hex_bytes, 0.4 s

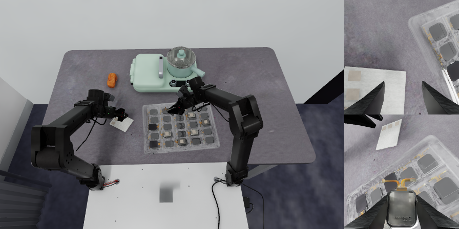R 6 820 471, -81 57 -10, 26 51 82, 34. L -233 841 453, 48 81 33, 86 -36 -36, 45. Camera 916, 1 88 48, 100 -2 0

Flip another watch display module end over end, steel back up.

77E88E85173A5E353AAFB7695F1823A9072DA127AD
